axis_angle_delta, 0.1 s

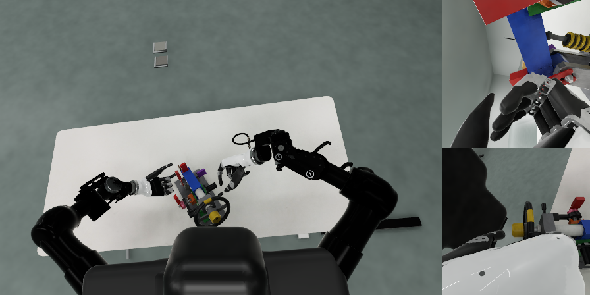R 295 -39 325, -63 59 -50, 77 39 -50, 30, tips -36 121 221, -30 166 204, -40 120 159, -60 125 150, -80 130 142. L 437 144 134, 67 -74 -1, -13 -10 -99, 70, tips 35 100 227, 27 186 204, 41 123 159, 61 128 151, 82 135 145. Camera 22 -29 1224, 41 -1 -91, -6 -100 -2

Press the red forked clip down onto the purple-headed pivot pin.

right position: 0.0 0.0 0.0; gripper: 3.4; thumb: 0.0 0.1 0.0; index: 0.0 0.0 0.0; middle: 0.0 0.0 0.0; little: 0.0 0.0 0.0
left position: -0.2 0.0 0.3; rotation: -0.04 -0.66 -0.75 0.7; gripper: 7.5; thumb: 0.0 0.0 0.0; index: 0.0 -0.1 0.0
